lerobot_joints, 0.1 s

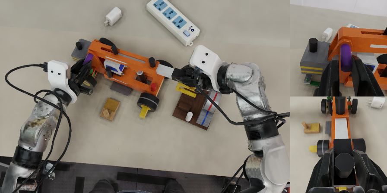R joints -78 -46 49 32 42 30 64, 380 -49 170, 19 77 -61, 97 -25 -1, 23. L joints -19 47 -1 -3 -62 30 -1, 396 196 128, 93 -29 -24, -24 -95 22, 14. Camera 60 -6 935, 32 5 -95, 15 -99 0
{"right_j1.pos": -77.8, "right_j2.pos": -46.2, "right_j3.pos": 48.8, "right_j4.pos": 31.9, "right_j5.pos": 42.1, "right_j6.pos": 30.0, "right_j7.pos": 64.0, "right_grip.pos": 28, "left_j1.pos": -19.3, "left_j2.pos": 47.4, "left_j3.pos": -1.2, "left_j4.pos": -3.3, "left_j5.pos": -61.7, "left_j6.pos": 29.5, "left_j7.pos": -0.8, "left_grip.pos": 17}

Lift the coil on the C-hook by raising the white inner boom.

{"right_j1.pos": -77.1, "right_j2.pos": -45.9, "right_j3.pos": 48.8, "right_j4.pos": 32.2, "right_j5.pos": 41.7, "right_j6.pos": 28.2, "right_j7.pos": 63.4, "right_grip.pos": 8, "left_j1.pos": -19.3, "left_j2.pos": 47.4, "left_j3.pos": -1.2, "left_j4.pos": -3.3, "left_j5.pos": -61.7, "left_j6.pos": 29.5, "left_j7.pos": -0.8, "left_grip.pos": 0}
